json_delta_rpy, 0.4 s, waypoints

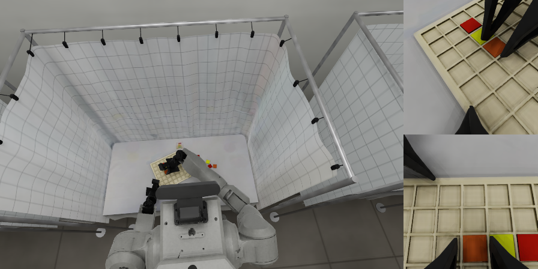R 437 184 19, -24 60 -76, 92 38 0, 32. L 358 239 19, 78 -13 -62, -24 -96 -11, 0. Camera 37 -30 1355, 44 -3 -90, -7 -100 0

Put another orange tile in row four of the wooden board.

{"right": {"position": {"x": -0.9, "y": -9.0, "z": 21.0}, "rotation": {"roll": 0.4, "pitch": 0.3, "yaw": -3.2}, "grip": 0.37}, "left": {"position": {"x": -0.2, "y": -0.1, "z": 0.0}}}
